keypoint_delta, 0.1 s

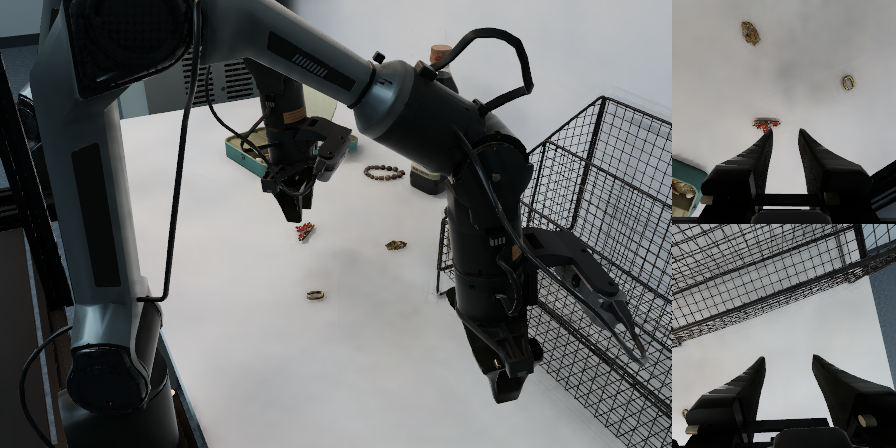R 150 417 417, 18 98 2, 13 0 -99, 59. L -53 437 743, 9 100 -2, -35 1 -94, 30. Camera 507, 0 53 85, 100 0 0

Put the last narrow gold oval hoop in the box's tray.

R500500500499500505501500496 L508506462505500495498500507
